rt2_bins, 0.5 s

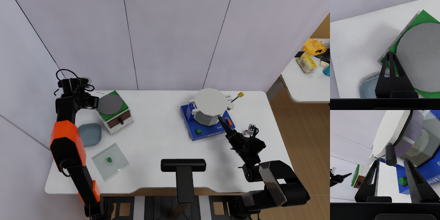R 331 -247 156, 91 40 -11, 12 -49 -86, 40. L 457 371 183, 65 -16 -75, -24 -97 0, 0. Camera -81 49 943, 53 -2 -85, -1 -100 2

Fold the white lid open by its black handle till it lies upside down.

0 137 132 126 129 129 128 163 128 128 128 128 128 128 255
